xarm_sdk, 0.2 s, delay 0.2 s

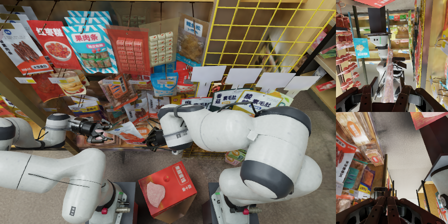R 249 128 712, 8 74 -67, -99 10 -1, 1. L 294 299 700, -27 -96 11, 96 -27 3, 50. Camera -152 18 1682, 51 -1 -86, 0 -100 1
right.set_servo_cartesian([248.8, 127.8, 711.7, -179.1, 48.0, -95.1])
right.set_gripper_position(7)
left.set_servo_cartesian([293.9, 298.8, 699.9, 17.6, 83.4, -88.1])
left.set_gripper_position(486)

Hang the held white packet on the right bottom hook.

right.set_servo_cartesian([248.0, 128.4, 711.6, -179.1, 48.0, -95.0])
right.set_gripper_position(3)
left.set_servo_cartesian([288.6, 286.4, 689.3, 15.0, 79.1, -89.8])
left.set_gripper_position(348)
